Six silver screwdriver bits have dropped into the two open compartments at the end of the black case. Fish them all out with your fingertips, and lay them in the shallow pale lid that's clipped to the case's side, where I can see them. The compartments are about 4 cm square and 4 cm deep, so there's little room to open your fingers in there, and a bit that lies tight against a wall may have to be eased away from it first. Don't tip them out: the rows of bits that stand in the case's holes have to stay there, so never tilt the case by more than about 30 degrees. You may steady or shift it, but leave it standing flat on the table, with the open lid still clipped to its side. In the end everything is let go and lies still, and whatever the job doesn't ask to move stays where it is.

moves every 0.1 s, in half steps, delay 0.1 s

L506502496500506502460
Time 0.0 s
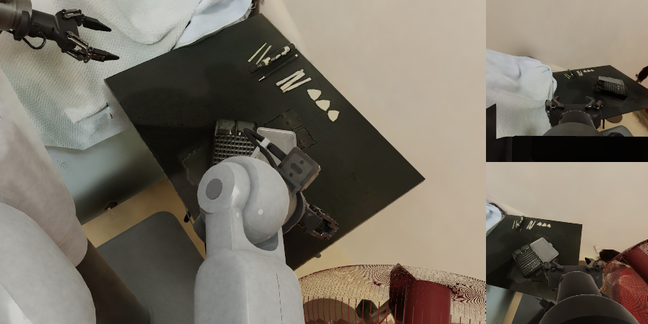C560 R530675329537584539571502430090e504613211 L432670425576558528533501406090e313628345

L512502495500514504460
L525504487498528508460e475474597
L533508484497538510460e475462635
L541512480499550516469
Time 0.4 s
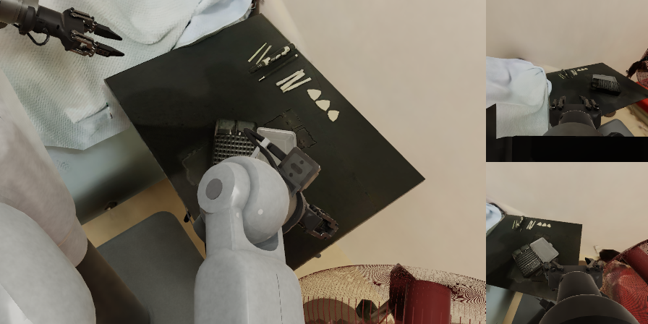C560 R530675329537584539571502430090e504613211 L436670423577561516519501402042e311625358

L547516477499558518482
L558514473503568518495
L562516471505574520500e577394735
L568518472509580523500e626336749
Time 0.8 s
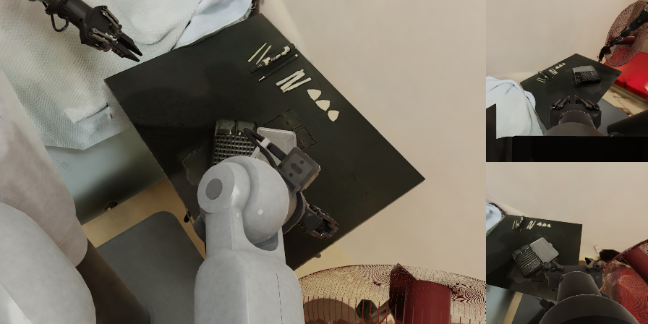C560 R530675329537584539571502430090e504613211 L447672416569571482473502404018e317612397

L558522473511574521500
L533520492509548517500
L532524494515554517500
L525520489509540511500e646396548
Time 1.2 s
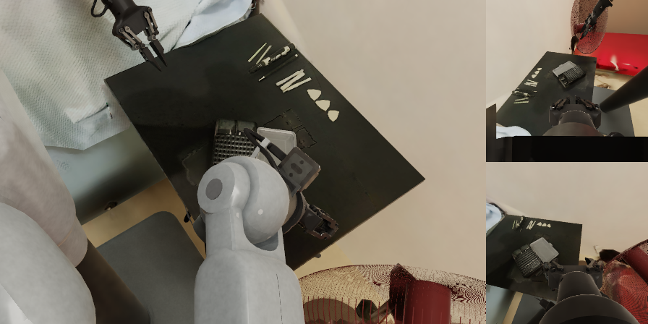C560 R530675329537584539571502430090e504613211 L459674411545579459431502427018e348575435

L545518482513554511500e667436529
L558526469517576513500
L588518469526590509500
L580524472526586505500
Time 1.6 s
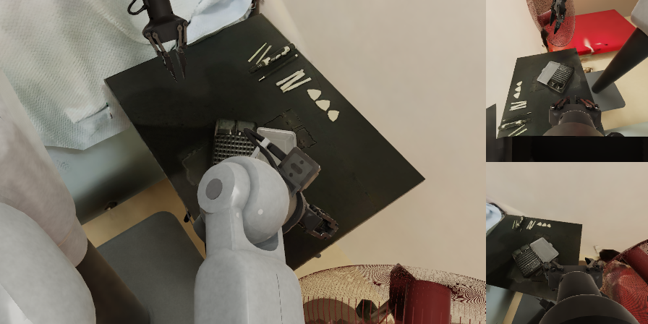C560 R530675329537584539571502430090e504613211 L469678405517587454405501468018e387557441

L578524472524586501500
L576522472524582497500
L576522470522580495500
L568522472518574493500e599520453
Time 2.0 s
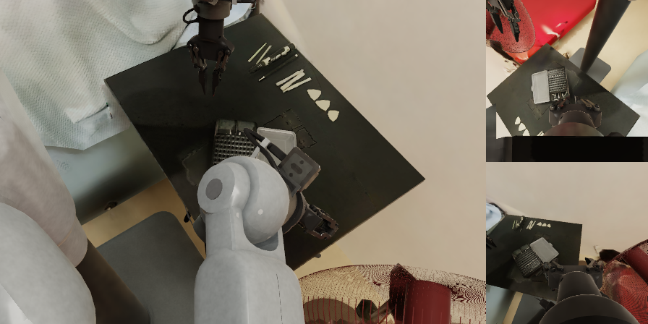C560 R530675329537584539571502430090e504613211 L484683399491595469405501531018e422555432

L566522472517570491500e576526460
L560522473515566489500
L558520469513562487500
L549520475509556488500
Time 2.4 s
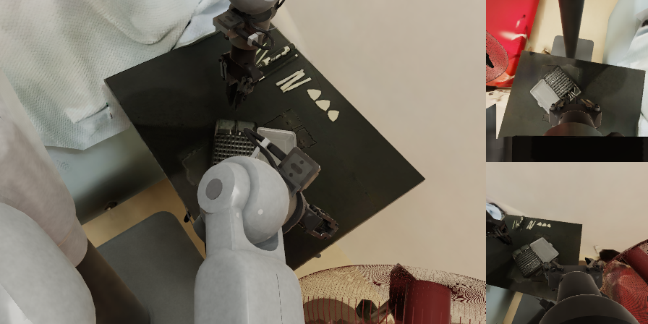C560 R530675329537584539571502430090e504613211 L497687394487598488433500574018e439559424

L543520476507552488500e522540495
L539520480505544488500e512544505
L533518478503538490500
L529516482502534492500
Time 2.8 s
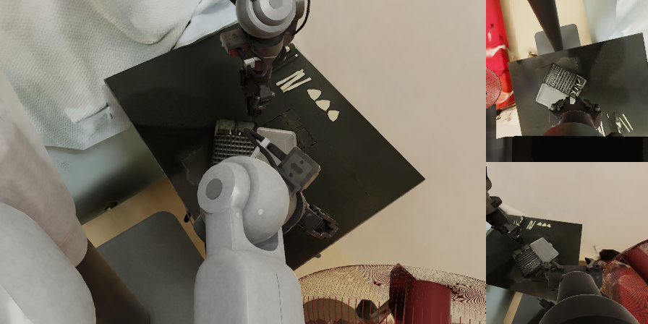C560 R530675329537584539571502430090e504613211 L506691391493600498464500593018e444564421

L525514483500530494500
L519514489500524494500e504524504
L515512491500520494500e502520504
L509510488498514496500
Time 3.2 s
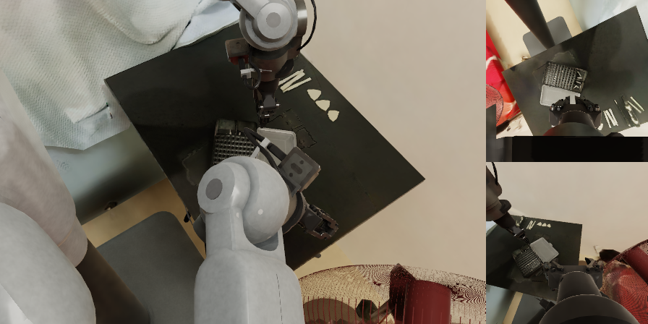C560 R530675329537584539571502430090e504613211 L511694389498600500484499599018e445568421

L507508490500510498500
L504506494500508500500
L502504494498506500500
L502502498
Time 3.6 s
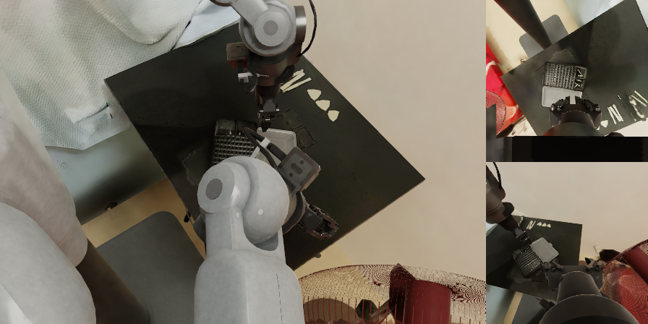C560 R530675329537584539571502430090e504613211 L512695388499600500491499600018e446569421

hold
Le504492494
Le504492494
hold
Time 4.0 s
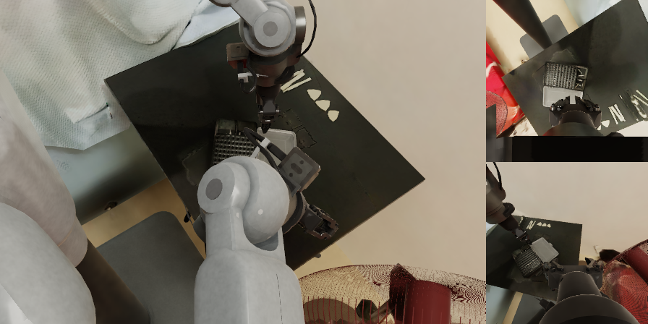C560 R530675329537584539571502430090e504613211 L512695387499600500492500600018e446569420

hold
hold
L486506505500484502491
L471512512502468504491
L447520521502448508493
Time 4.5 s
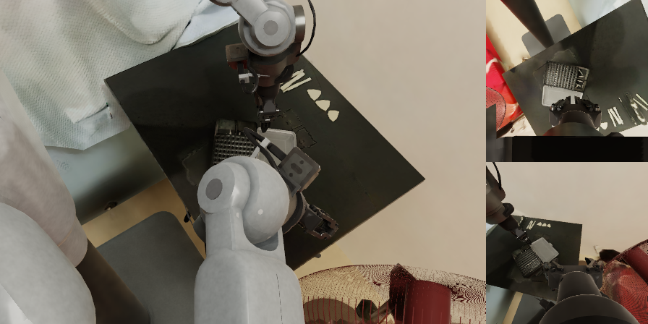C560 R530675329537584539571502430090e504613211 L511696388499600499483500599013e446569421

L431524524499434510500
L428526528499434512500
L433526524499438512500e464530536
L447522517500452508500e466530532
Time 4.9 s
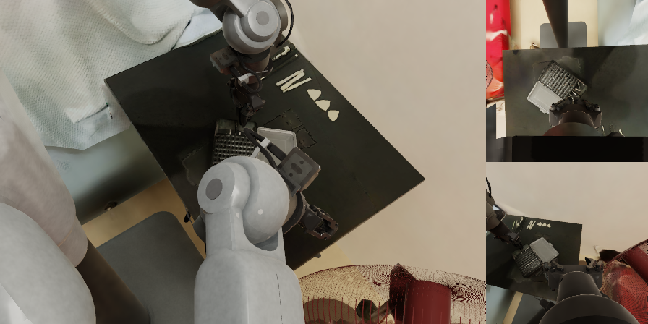C560 R530675329537584539571502430090e504613211 L498700393492600498441497580008e441570425

L460516506498464506500
L478506499500480504500
L488504499500492502500
L496502498
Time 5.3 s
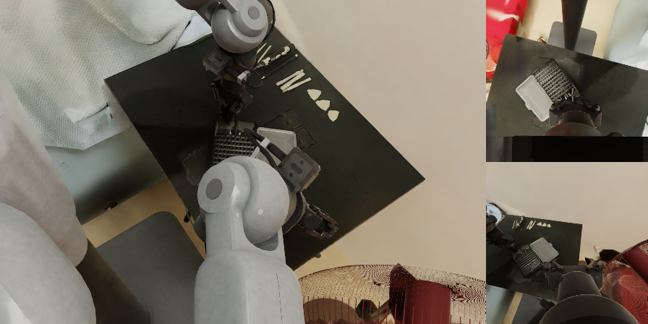C560 R530675329537584539571502430090e504613211 L492703396489599496424495565008e437573429

L498502498
L498502496
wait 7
L500504500
L500508500
L500512500
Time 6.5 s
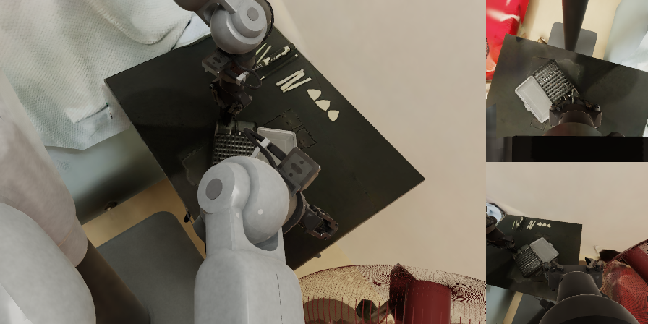C560 R530675329537584539571502430090e504613211 L491704395489599495424495564008e437574429

L500512502500500502500
L498512502
L500512502
L498512502500502502500
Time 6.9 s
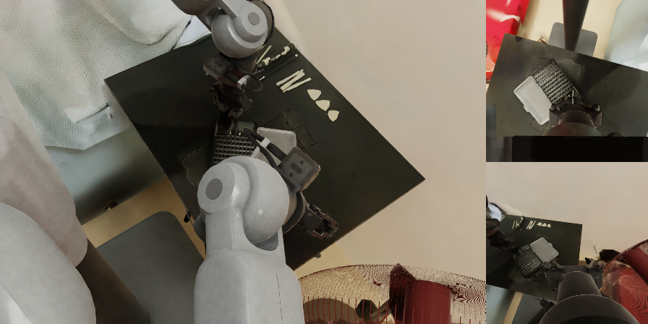C560 R530675329537584539571502430090e504613211 L491706394488599494424495564008e437576429

L500510504
L500510504e496516504
L498512504e496518504
L498512502
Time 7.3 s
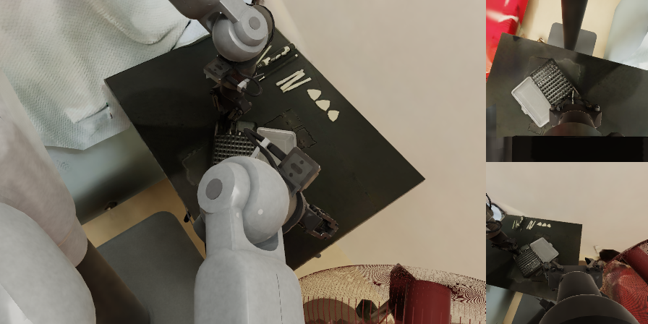C560 R530675329537584539571502430090e504613211 L490708394487599494424494565008e438578429

L502510504
L502510502
L502512502
L500512502
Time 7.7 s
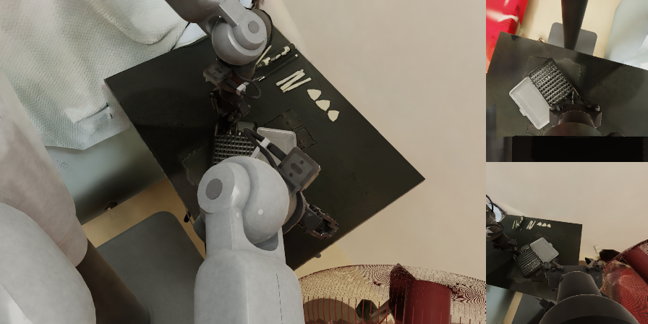C560 R530675329537584539571502430090e504613211 L490710394487599494424494565008e438580429

L500512504
L500512504
L500512504
L500508504e496514504
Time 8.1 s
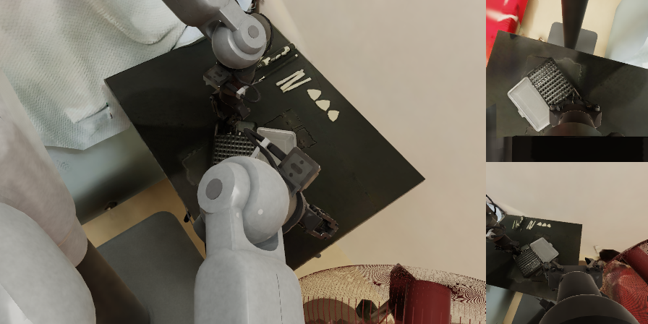C560 R530675329537584539571502430090e504613211 L490712394487599494424494565008e438581428

L500508504e496514504
L500500500
hold
hold
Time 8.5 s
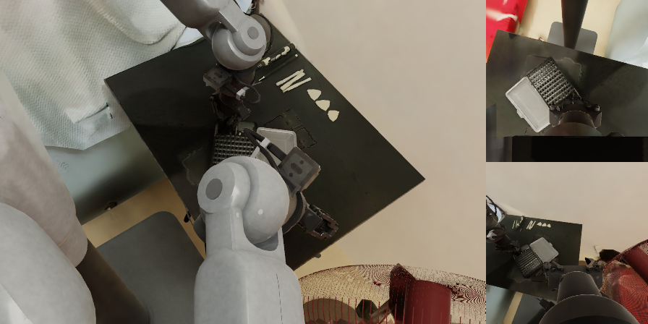C560 R530675329537584539571502430090e504613211 L490713394487599494424494565007e438582429

L500498500
L498496502
L498496502
hold
hold
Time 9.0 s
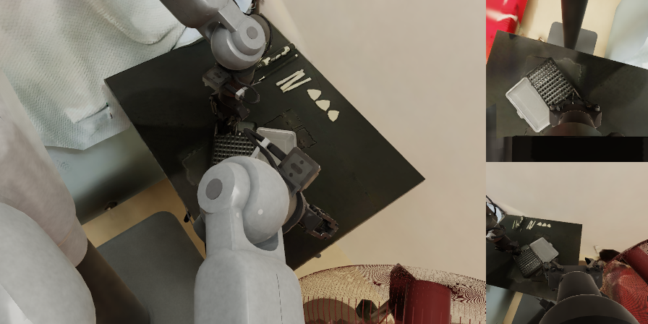C560 R530675329537584539571502430090e504613211 L490712394487599494424494565007e437582429

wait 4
L502500504500502500500
L504502508498504498500
L504504508
L500506506
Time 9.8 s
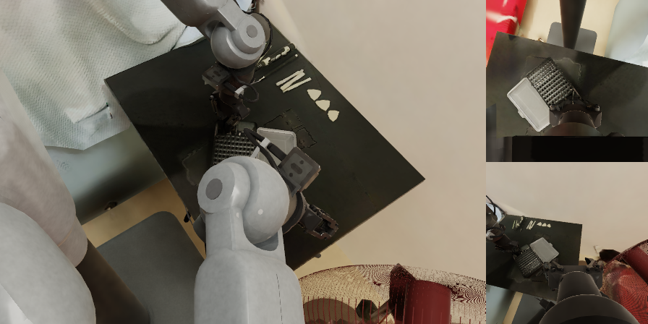C560 R530675329537584539571502430090e504613211 L490712394488599494425495566007e437582429

L500508500
L498510500
L498510500
L498510500
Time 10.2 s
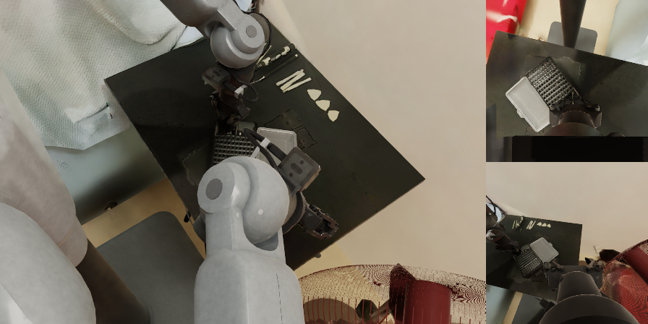C560 R530675329537584539571502430090e504613211 L490713395488599494425496566007e437582429

L498508500
L498508500
L500500500
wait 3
L500504500
L500506500
L500504502500500500495
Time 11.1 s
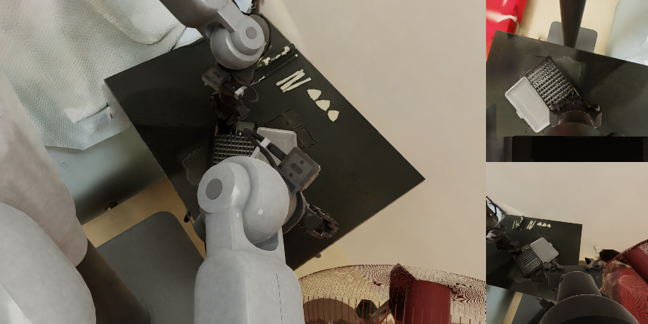C560 R530675329537584539571502430090e504613211 L490714395489599494425496566007e437583429

L498504502500500500495
L498504500500500500495
L498504500500500500495
L498504500500500500495
L498488500500500500506
L498472500
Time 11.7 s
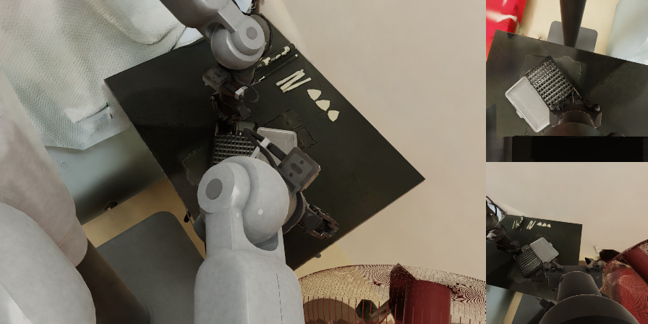C560 R530675329537584539571502430090e504613211 L490714395489599494425496566005e437582429

L500442500
L504420498
L508444496
L504480494
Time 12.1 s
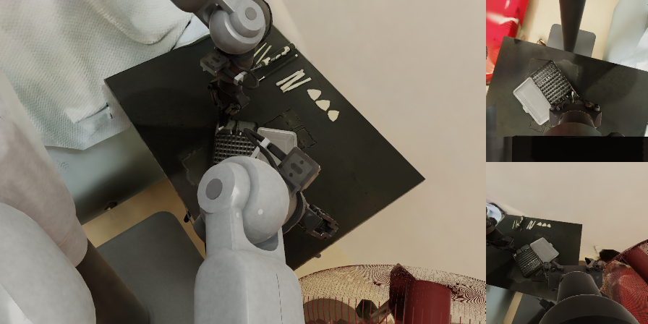C560 R530675329537584539571502430090e504613211 L490703395489599494425495566005e435577431

L496498496
hold
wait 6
L524498493500492500500
L547498489498484500500
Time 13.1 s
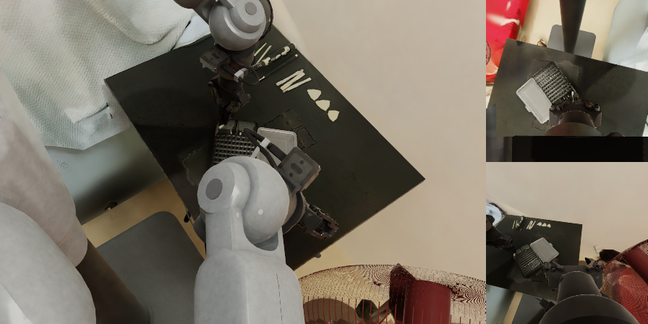C560 R530675329537584539571502430090e504613211 L491702395488599494425495566005e435576430

L585500483498474498500
L603504482498464498500
L603520482498464498500
L591536487498466498500
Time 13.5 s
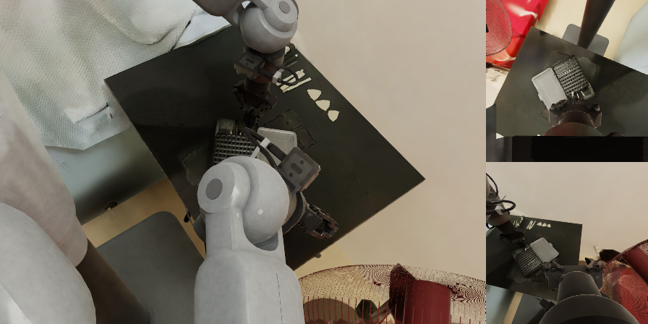C560 R530675329537584539571502430090e504613211 L507702390490599489413497550005e443581425

L554548495498472498500e526560473
L528548500500480498500e511552487
L508534502500488500500
L506516498
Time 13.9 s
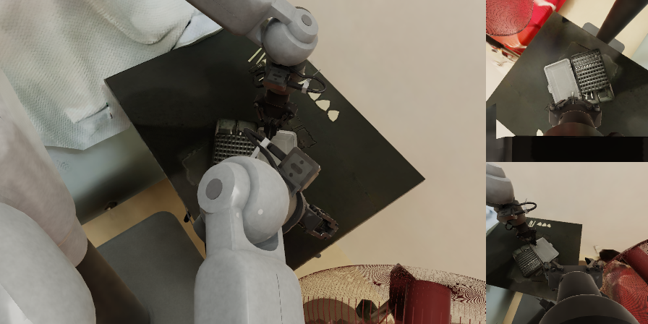C560 R530675329537584539571502430090e504613211 L516710389493599487406498534005e448590419

L506504498500498498514
L504504498500498500506
L502502498
hold
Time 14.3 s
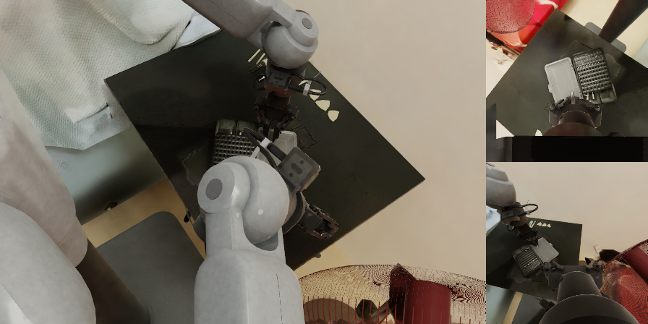C560 R530675329537584539571502430090e504613211 L516711389493599487405498532013e449591419

hold
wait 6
L496476500500492496500
L494452500500484492500
L463436510501474484500
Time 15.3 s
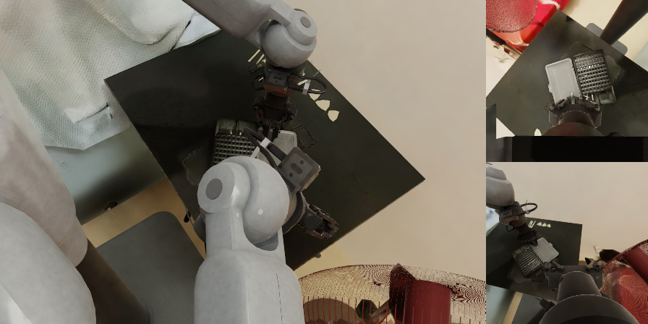C560 R530675329537584539571502430090e504613211 L516709389495599487404499528011e446590421

L429434516499468480500
L399468516499470484500
L399496510499472486500
L416512505499480490500
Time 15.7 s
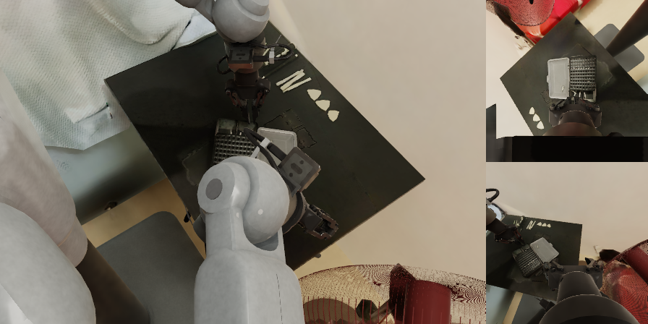C560 R530675329537584539571502430090e504613211 L503700394512599489401512504011e427582435

L436514506500486492500
L462510500500492494500
L476506499
L492502500
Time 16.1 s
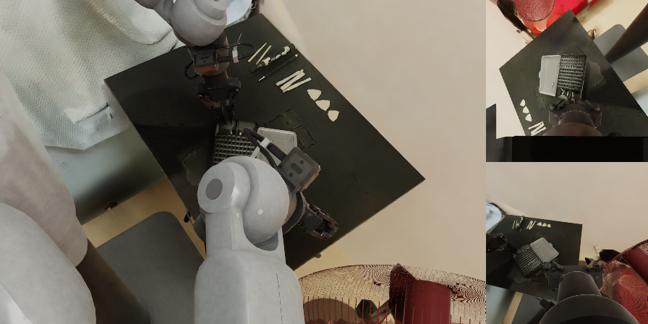C560 R530675329537584539571502430090e504613211 L492702395518598490402517494011e415584441

L498502502
L498502504
L498502504
hold
hold
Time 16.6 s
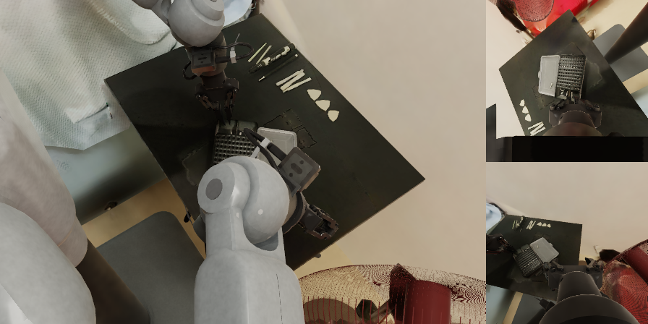C560 R530675329537584539571502430090e504613211 L492702395518598490402517494011e415584441

hold
L504518506510508499500
L509536513520516499500
L506544502512512501500
L506544500
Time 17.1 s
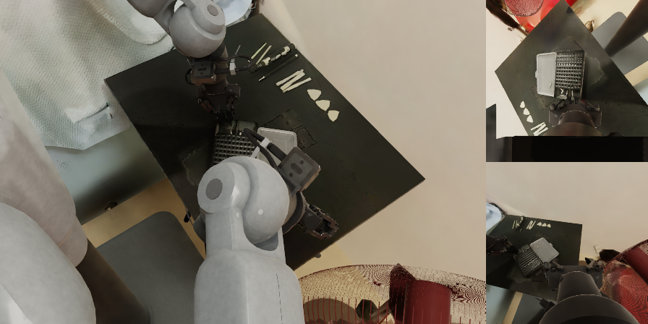C560 R530675329537584539571502430090e504613211 L493706396518598496402519502011e419584439

L504534502
L504524498e521502491
L506518500e521494491
L504516502
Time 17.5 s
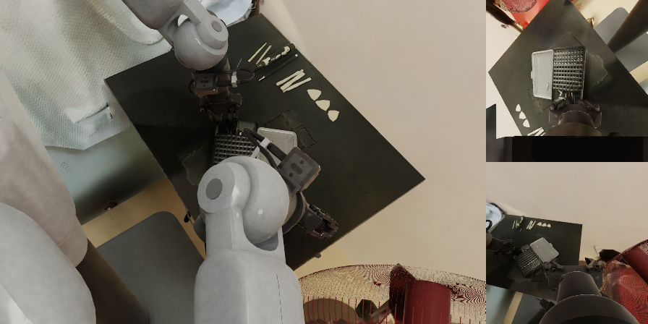C560 R530675329537584539571502430090e504613211 L493713396518598497402518503011e422587438

L504508504500500500495
L498506504500500502495
L496506502500500502495
L498504500
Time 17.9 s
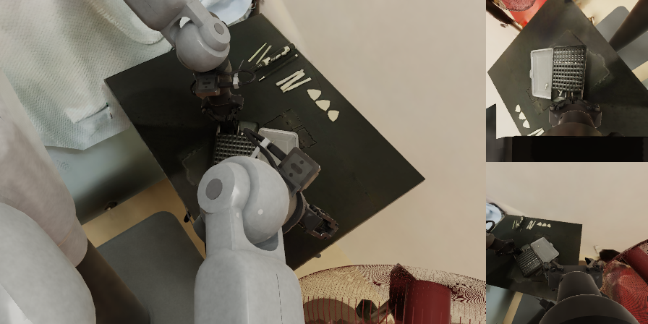C560 R530675329537584539571502430090e504613211 L494714396519598497402519503004e423587437

L498504500
L496502500
L496502500500500500506
L498486500
L498468500
L502438498
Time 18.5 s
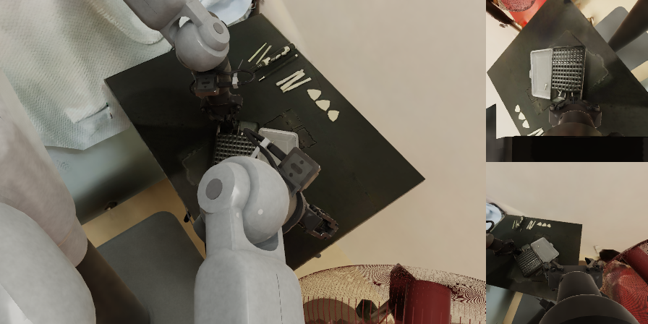C560 R530675329537584539571502430090e504613211 L494713396518598497402518503004e423586437

L506416498
L510440497
L508476498e502480498
L500496498e506490496
